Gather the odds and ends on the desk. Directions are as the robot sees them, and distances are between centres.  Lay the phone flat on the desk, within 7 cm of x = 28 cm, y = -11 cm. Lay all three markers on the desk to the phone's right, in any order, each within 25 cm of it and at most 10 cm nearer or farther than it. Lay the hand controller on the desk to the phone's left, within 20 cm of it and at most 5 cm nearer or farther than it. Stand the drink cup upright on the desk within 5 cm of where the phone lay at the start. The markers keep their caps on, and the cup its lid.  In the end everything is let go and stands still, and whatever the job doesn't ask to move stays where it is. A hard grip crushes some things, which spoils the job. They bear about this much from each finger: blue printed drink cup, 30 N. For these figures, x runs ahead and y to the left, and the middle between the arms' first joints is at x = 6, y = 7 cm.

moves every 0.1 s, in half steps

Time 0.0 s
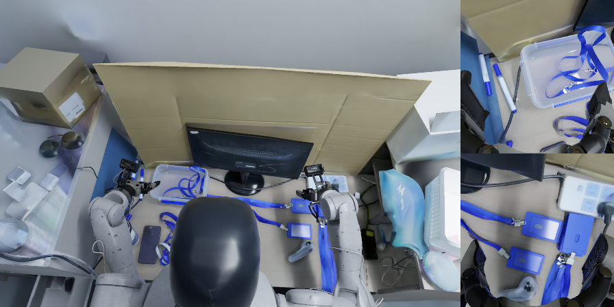C562 R587784362490581558598499519121e601761253 L418779374530556577594496466121e422775256

L518516479494498504500
L539530457487496509500
L565554425481496511494
L575564404479496514494
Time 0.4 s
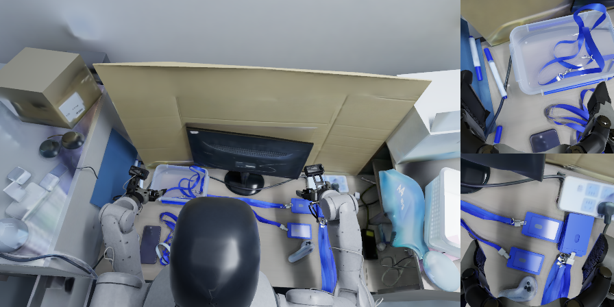C562 R587784362490581558598499519121e601761253 L425786364523565573595500470118e428775247

L574576384479496512491e539480379
L565576377483496509494e530466367
L546580368486500507493
L534580363490502503500
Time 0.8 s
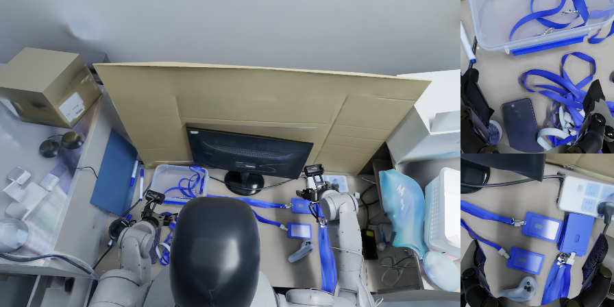C562 R587784362490581558598499519121e601761253 L436800341517572567596504472109e434767222

L509580357496504502494
L497578354500506500500
L477572347498502498495
L461564348496498498500
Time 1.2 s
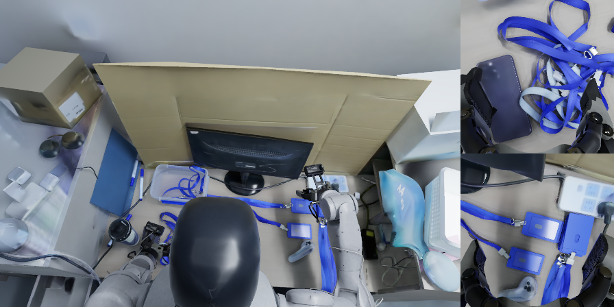C562 R587784362490581558598499519121e601761253 L434813315519570569595504470103e434746197

L434534367492488499500e487388431
L417508384488482495500e492402450
L408486421486476495500
L406480445484472497500
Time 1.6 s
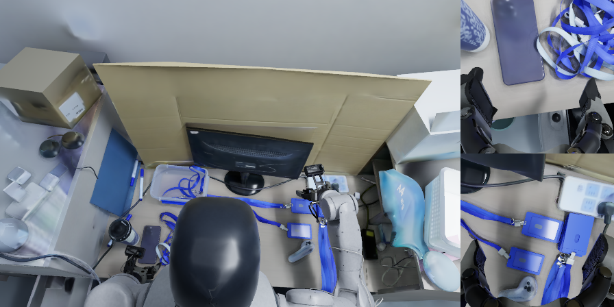C562 R587784362490581558598499519121e601761253 L419814295512575565599497484102e433731188

L436502479488480499500
L464530499492488503500
L486524507
L498508504e486506501
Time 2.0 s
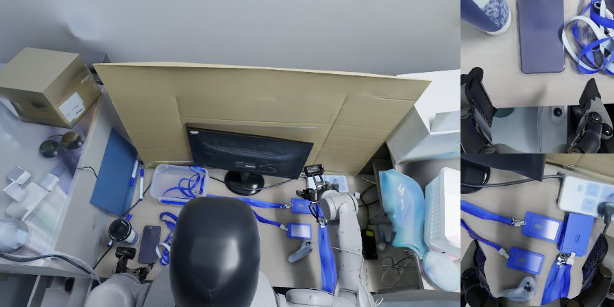C562 R587784362490581558598499519121e601761253 L412817294507578563600498492102e434732189

Le488498499
hold
hold
hold
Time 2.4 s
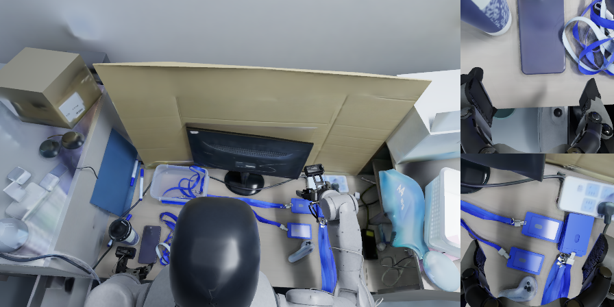C562 R587784362490581558598499519121e601761253 L412817294507578563600498492102e432733189

L506526506490498505489
L511552511481494511489
L516556525486496507490
L516550529494498502500
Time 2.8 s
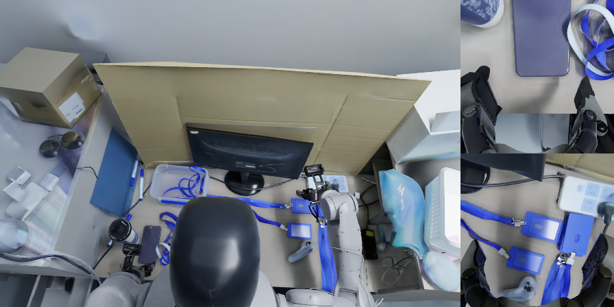C562 R587784362490581558598499519121e601761253 L413827296501584555600502495090e433739192

L508542521
L507532520
L503522514
L501516512
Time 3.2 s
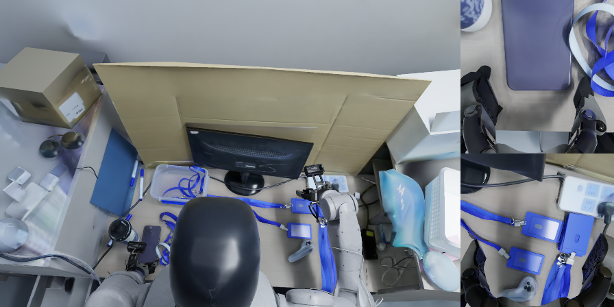C562 R587784362490581558598499519121e601761253 L414833299500584554600503495089e432745195

L499512508
L500508506
L500504504
L498504504
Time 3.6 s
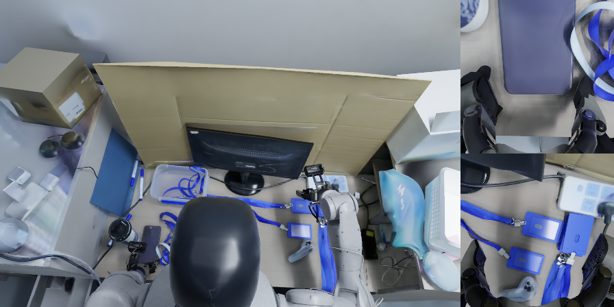C562 R587784362490581558598499519121e601761253 L415834299500584554600503495089e432746196

L498502504
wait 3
L498500500
L500498500
L500498500500500500460
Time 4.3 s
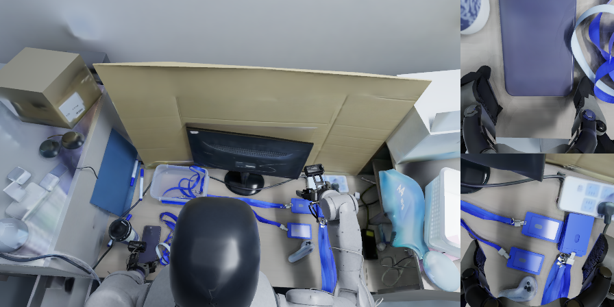C562 R587784362490581558598499519121e601761253 L414834300500584555600503495083e432746196

L500498500500500500460
L502500498500500498460
L502502498498500498460
L502502498498500500460
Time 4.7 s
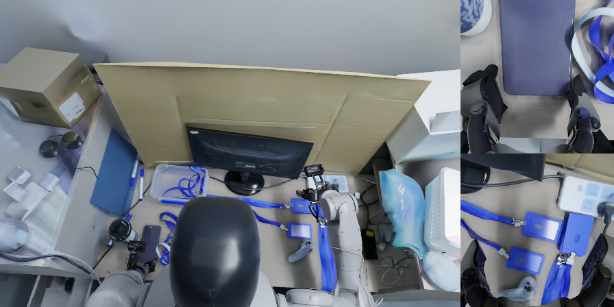C562 R587784362490581558598499519121e601761253 L414834300500584555600503495076e432746196

L502502498500500500460
L501502484
L500500470
L496502442
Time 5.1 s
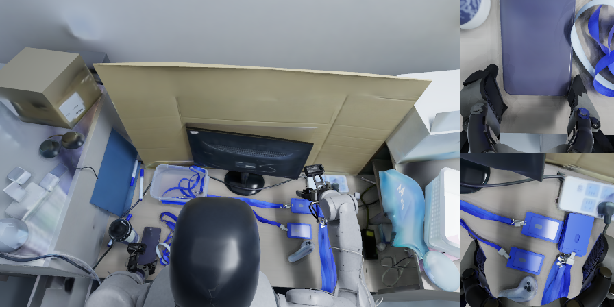C562 R587784362490581558598499519121e601761253 L414834297501583556600503495076e432743194

L492502422
L487502409
L485504405496500500460
L486504423496500500460e494444476
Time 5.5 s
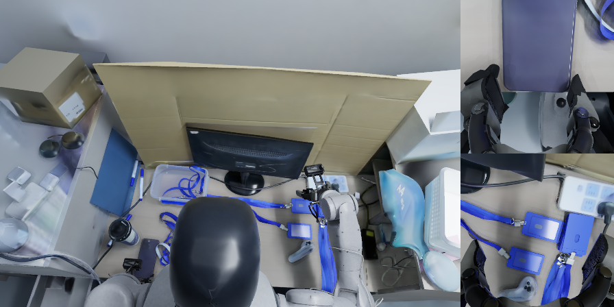C562 R587784362490581558598499519121e601761253 L413834282501583556600502495073e433732189

L489504439494498500460e493458484
L493504464496500502519
L497504482498500500519
L497504492498500500517
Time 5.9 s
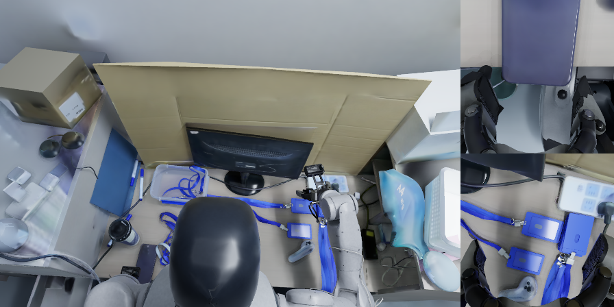C562 R587784362490581558598499519121e601761253 L412835276501584554600502495088e433727187

hold
L498496502
L498496502
hold
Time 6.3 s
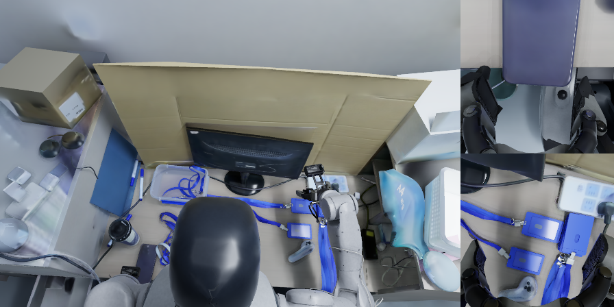C562 R587784362490581558598499519121e601761253 L412834276500584554600503495090e432728187

L501498514496500500500
L502500528492500499500
L502496552490500497500
L502498560488500497500
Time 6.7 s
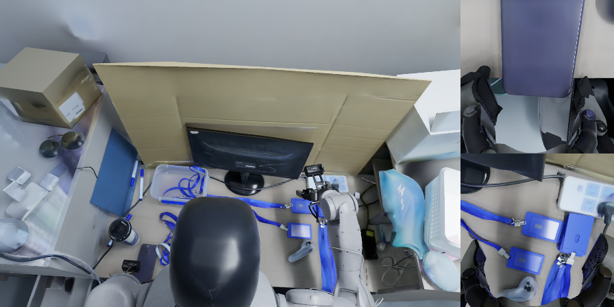C562 R587784362490581558598499519121e601761253 L412835280501589547600501495090e431733189

L503494564490500499500
L502494558490500499500
L503496542494500498500
L500498530
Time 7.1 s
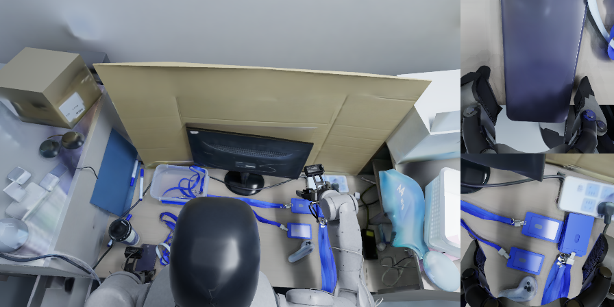C562 R587784362490581558598499519121e601761253 L412835289502591540600500495090e428742194

L501500514500500498460
L500500506500500498460
L498500502500500500460
L500500502500500500460
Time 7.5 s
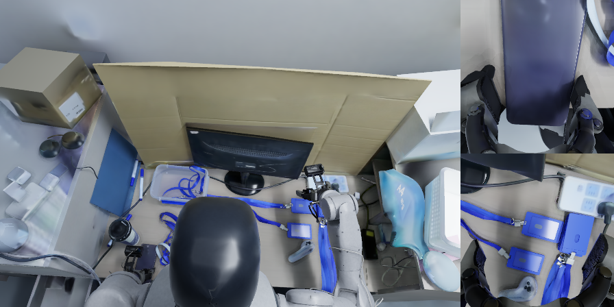C562 R587784362490581558598499519121e601761253 L412835290503592540600499495082e428743195

L500500504500500500460
hold
hold
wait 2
L499498488
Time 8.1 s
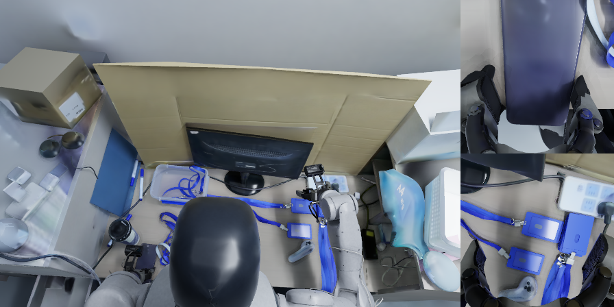C562 R587784362490581558598499519121e601761253 L412835290503592540600499495082e428743194

L498498476
L495500464
L495498460
L498498472500498500514
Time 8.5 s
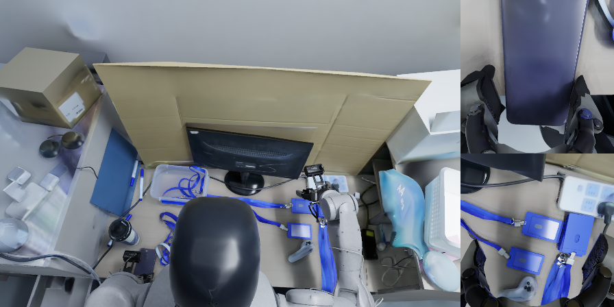C562 R587784362490581558598499519121e601761253 L412835284503591540600499495082e429739192

L499500488500498500510
L500498500500500500508
hold
hold
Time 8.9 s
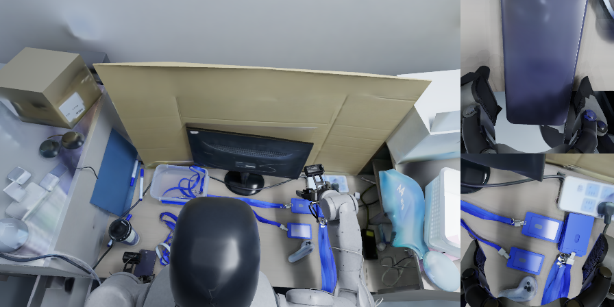C562 R587784362490581558598499519121e601761253 L412835283503591540600499495091e429738192

hold
L503500514498504500500
L506500528496508500500
L509498537496508500500
L509498535496508500500
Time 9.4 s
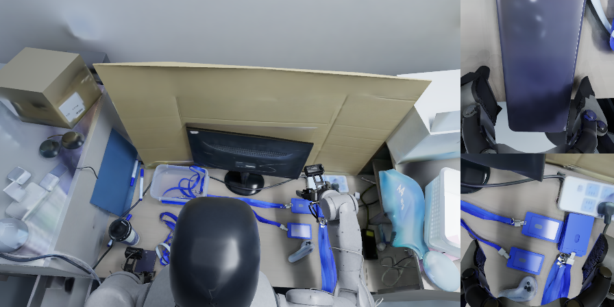C562 R587784362490581558598499519121e601761253 L412835288504593537600499491091e427742194

L506498524
L503500512
hold
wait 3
L502500500500504500500
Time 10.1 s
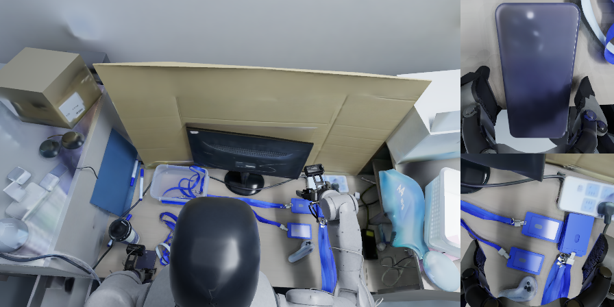C562 R587784362490581558598499519121e601761253 L413835290504593537599499490091e425744196

hold
L500500500500504500460
L500500500500502500460
L500500500500502500460
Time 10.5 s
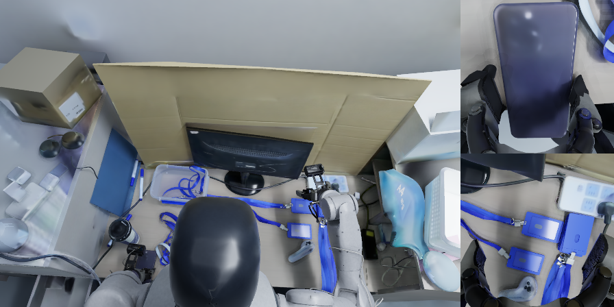C562 R587784362490581558598499519121e601761253 L413835290505593536599499488079e425744196

L500500500500500500460
L500500500500500500460
L500486498
L500472496502502500490
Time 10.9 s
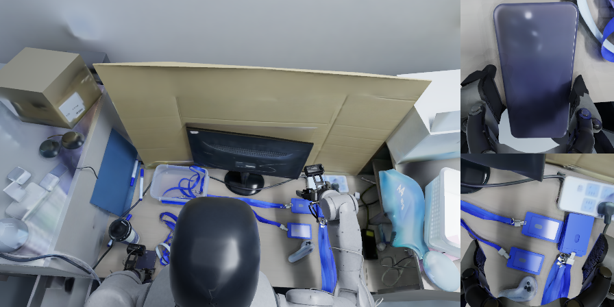C562 R587784362490581558598499519121e601761253 L413833290506593536599499487079e424743195

L497454490506506498490
L495446482510510493490
L492442479513520489490
L492444475517526485490
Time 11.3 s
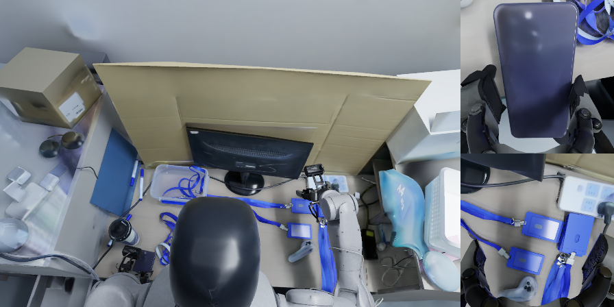C562 R587784362490581558598499519121e601761253 L414823287517588543597493476079e421735191

L500452494509526487490
L509462511499522490490
L511474519500514494490
L503488512
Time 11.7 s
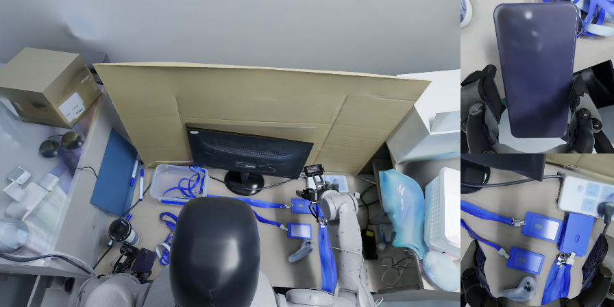C562 R587784362490581558598499519121e601761253 L415817288528586542593487465079e414731191

hold
L500498504
L500498504
hold
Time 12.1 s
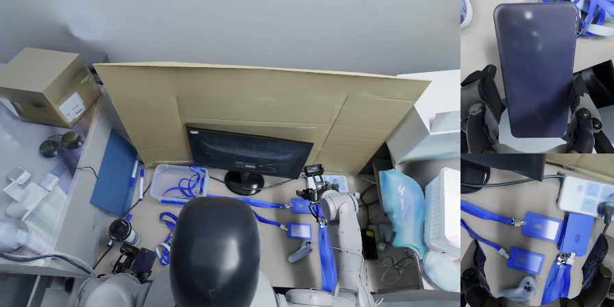C562 R587784362490581558598499519121e601761253 L415816288528586542593487464079e413732191

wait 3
L511486519498510498490
L525472536494520494490
L547454567491530493490
L560446582487536491490
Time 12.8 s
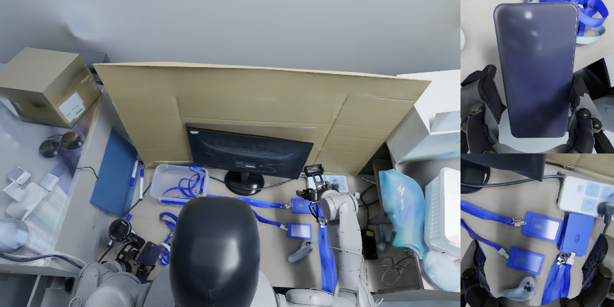C562 R587784362490581558598499519121e601761253 L422811296538588530586479453079e401738201

L583440592489538491490
L589444590489536493490
L604452582489530493490
L610458580490524495490e428526692
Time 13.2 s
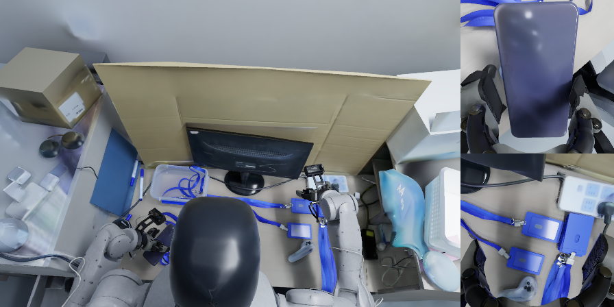C562 R587784362490581558598499519121e601761253 L441800312548587512572469438079e383750231

L623470569494518496490e461522681
L623480561496512500490
L636488546498504498490
L645492541500496498490e567552615
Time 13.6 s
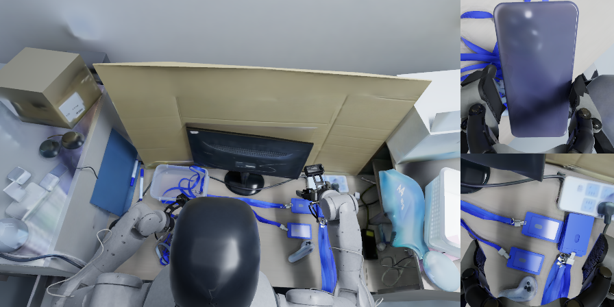C562 R587784362490581558598499519121e601761253 L466797323549587507570466437079e385758260

L648500527500496498490e572540605
L646504523504498502490
L649512509504498504490
L648518497504500504490
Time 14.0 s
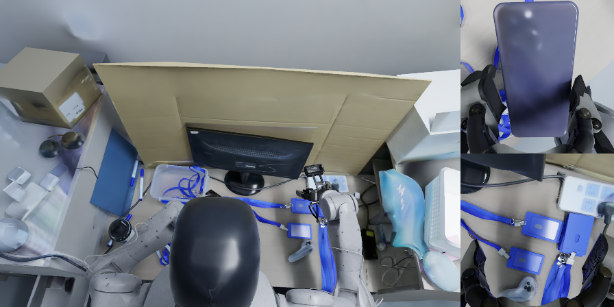C562 R587784362490581558598499519121e601761253 L494799327546588511573469439079e403765278

L643530481507504508490e594508573
L638536470509508513490e594498573
L625546455515514519490
L620552439515516519490
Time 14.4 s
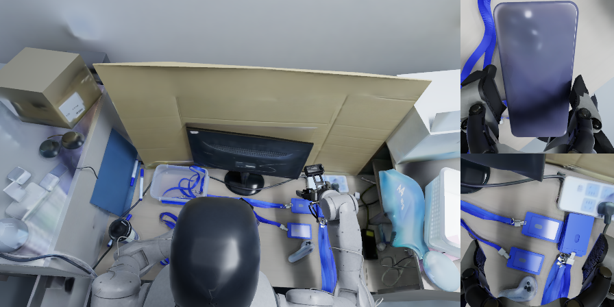C562 R587784362490581558598499519121e601761253 L520807321538591516573482434079e422767288

L611562428515518519490
L605566428517518519490e605494512
L582564442515514515490e586494502
L561560459513510511490
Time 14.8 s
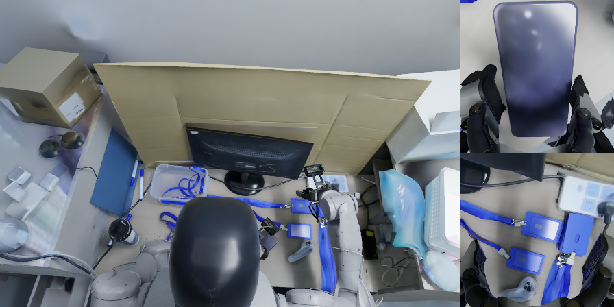C562 R587784362490581558598499519121e601761253 L538820310529593523567498426079e440767289

L531558480506504506490
L511556487
L500550496
L502540494
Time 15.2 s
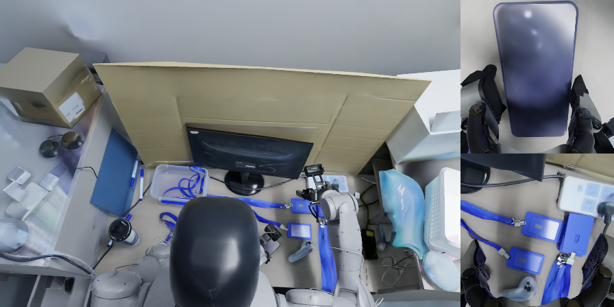C562 R587784362490581558598499519121e601761253 L540829309528593525566500425079e444768286

L504528494
L504522494
L504512496500500500514
L504504496500500500513
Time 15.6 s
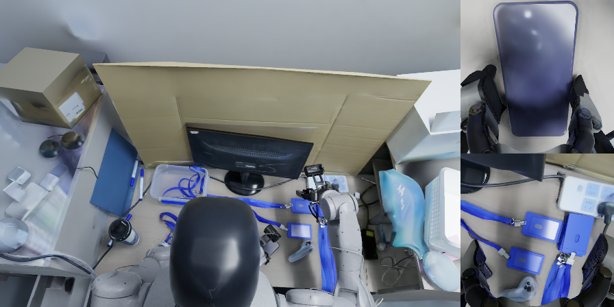C562 R587784362490581558598499519121e601761253 L540834308527593524566500425079e444769284

L506500496502500498511
L504502496
L502502494
hold
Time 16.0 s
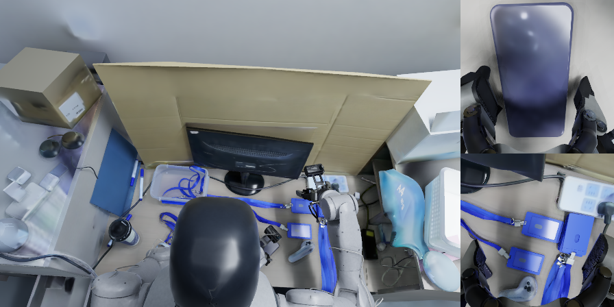C562 R587784362490581558598499519121e601761253 L541834308528593525566500425090e445769284

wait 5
L500478498498502500500
L500458496498504500500
L512430499496510498500
L522416500492516499500
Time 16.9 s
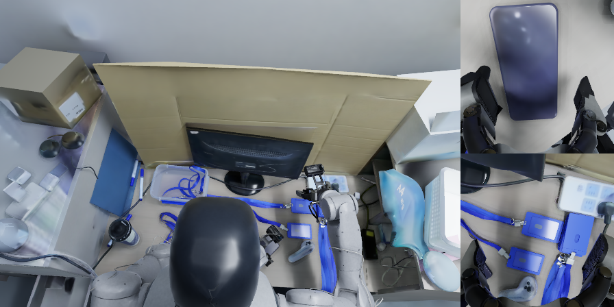C562 R587784362490581558598499519121e601761253 L542825305529594520562497422090e445767288

L546394505490526495489
L563380505487532493489
L575404508495528486485e544454549
L579434508503522480491e533462536
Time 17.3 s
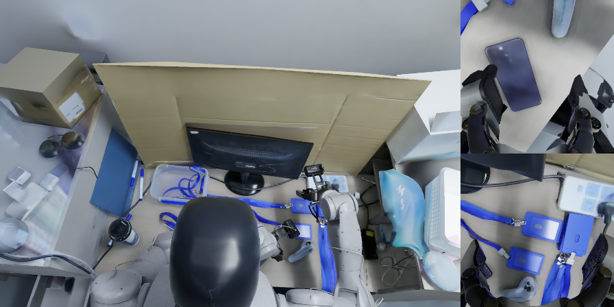C562 R587784362490581558598499519121e601761253 L555805305539592507545488411075e452761295

L571494507514512473489
L572532503521504462493
L549560490512500473494
L533564490503500484500
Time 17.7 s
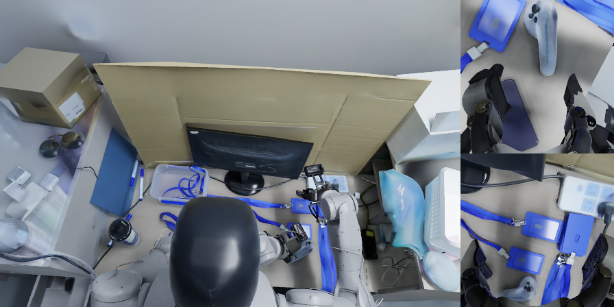C562 R587784362490581558598499519121e601761253 L568810306558580515539489409066e452763291

L518536497501500492500
L504514498
hold
hold
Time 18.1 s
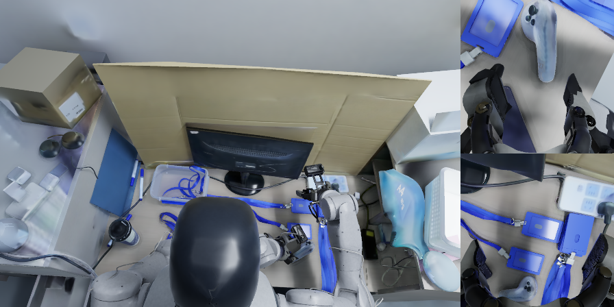C562 R587784362490581558598499519121e601761253 L570813305560579515539488409065e453764289

hold
L511518491508508493500
L521536484515514489500
L520556478515516491493
L523562484513514491493
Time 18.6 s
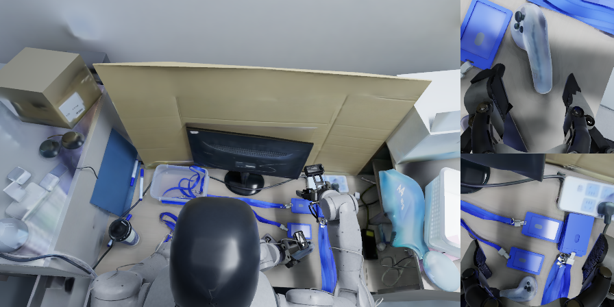C562 R587784362490581558598499519121e601761253 L574819303566573517531494405063e453765288

L521554492508508495500
L518546497
L514532501
L512526501
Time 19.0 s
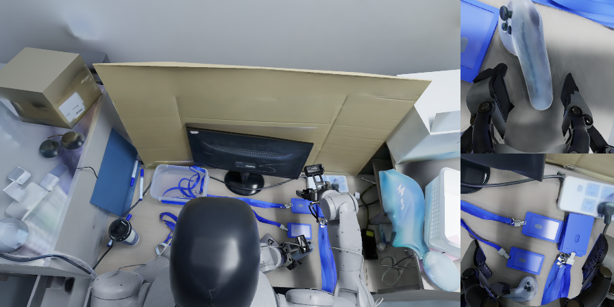C562 R587784362490581558598499519121e601761253 L578828303569571517528496404059e457765285

L508520501
L506516500
L504508500498500500460
L502504500498500500460
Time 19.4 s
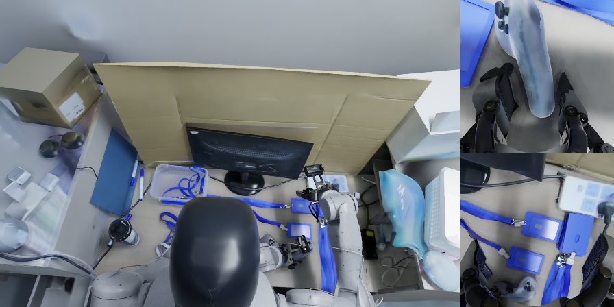C562 R587784362490581558598499519121e601761253 L579831303568571517528496404040e460764284

L500500500500500500460
L500500500500500500469
L500500500500500500469
L500500500500500500469
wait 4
L498490500
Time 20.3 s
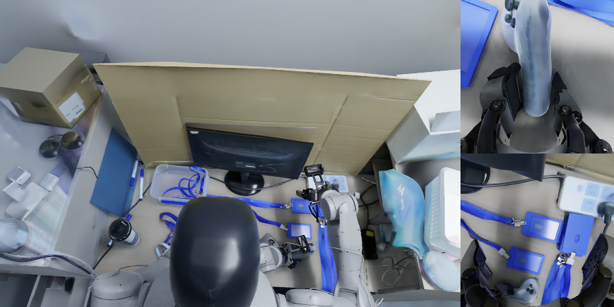C562 R587784362490581558598499519121e601761253 L579831303568571517527496404033e459764284

L496480500
L494466502
L492458505
L492452505
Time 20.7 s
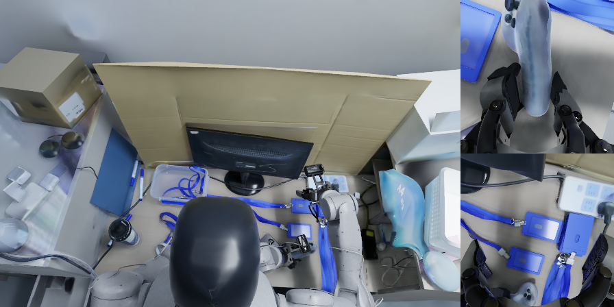C562 R587784362490581558598499519121e601761253 L577825302568571516527496404033e457764285

L492450505
L496468506
L498486506
L498498504
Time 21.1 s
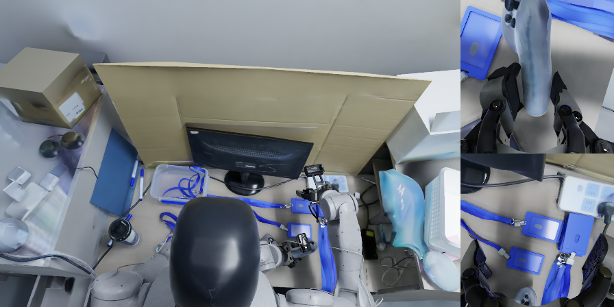C562 R587784362490581558598499519121e601761253 L577820302569571516527496404033e455764287

L498498504
L500498504
L500498504
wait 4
L474494506
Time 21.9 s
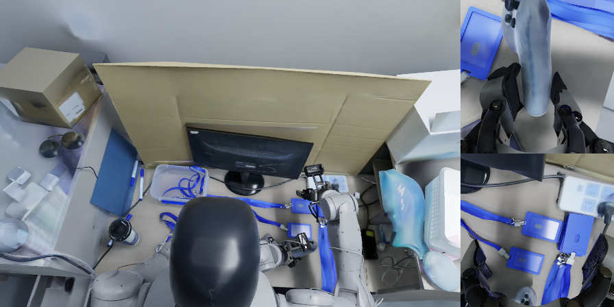C562 R587784362490581558598499519121e601761253 L576819303569571516527496404033e453765288

L447488510500496500490
L407484517502492500490
L385478515500492498490
L371482512500492500490
